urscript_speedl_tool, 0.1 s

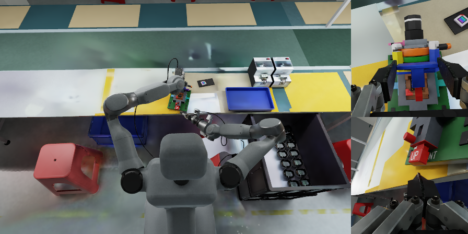R 35 1205 685, -70 34 62, 55 82 17, 0. L 35 1073 843, 11 80 59, 98 2 -20, 50. Camera 1257, 0 88 47, 100 0 0

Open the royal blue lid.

speedl(in_tool([0.000, 0.000, 0.000, 0.00, 0.00, 0.00]), a=5) # right
rq_move(255) # right
speedl(in_tool([0.035, -0.003, 0.015, 0.00, 0.00, 0.00]), a=5) # left
rq_move(155) # left
